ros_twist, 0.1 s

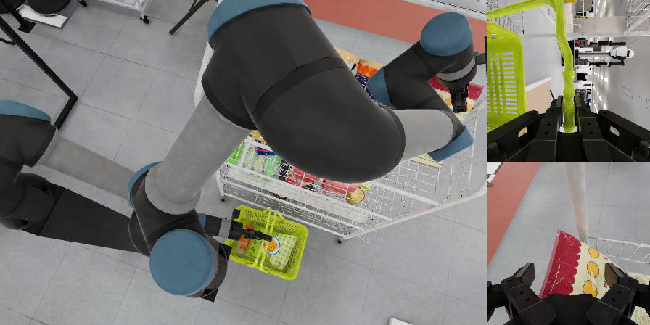R 604 -742 1048, 29 -57 -77, -95 -24 -17, 85. L 171 -413 445, 12 -99 -12, 1 -12 99, 12. Camera 24 -364 1710, 31 11 -94, 32 -95 0

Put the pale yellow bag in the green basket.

right_twist: {linear: {x: 0.004, y: -0.002, z: -0.022}, angular: {x: -0.17, y: 0.30, z: 0.37}}
right_gripper: {position: 0.085}
left_twist: {linear: {x: 0.000, y: 0.000, z: 0.000}, angular: {x: 0.00, y: 0.00, z: 0.00}}
left_gripper: {position: 0.000}
